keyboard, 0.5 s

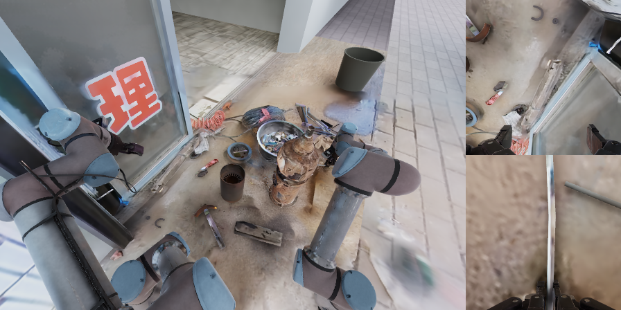R 631 962 776, 0 100 0, -3 0 -100, 11. L -381 562 496, 2 87 49, -100 1 3, 87. Camera 981, 2 75 66, 100 -3 0

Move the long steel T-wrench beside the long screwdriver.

R> x11
